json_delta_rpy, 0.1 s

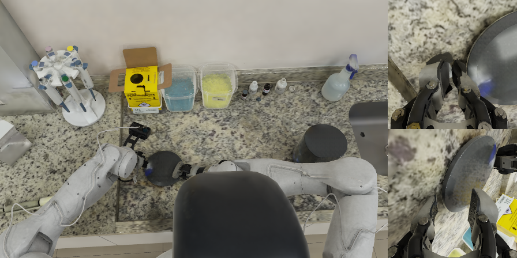R 398 66 26, 30 65 -70, 29 63 72, 44. L 461 206 15, 34 -15 -93, -42 -91 -1, 0. Camera 57 39 1093, 43 -3 -90, -5 -100 0

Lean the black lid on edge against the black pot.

{"right": {"position": {"x": 1.0, "y": 1.8, "z": 0.1}}}
